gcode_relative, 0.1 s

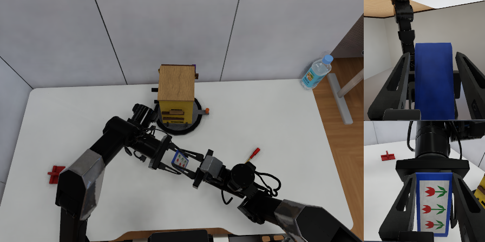R 268 -10 211, 47 88 -1, 88 -47 7, 41. L 271 -13 148, -39 -82 -42, 88 -46 7, 54. Camera 72 -12 879, 42 -1 -91, -5 -100 -1

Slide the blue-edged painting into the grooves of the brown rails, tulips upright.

T1 G91 G1 X0.1 Y0.0 Z-1.9 A-0.2 B0.2 C0.0 S0.0
T2 G91 G1 X1.9 Y1.5 Z-0.1 A0.0 B0.1 C0.2 S54.2
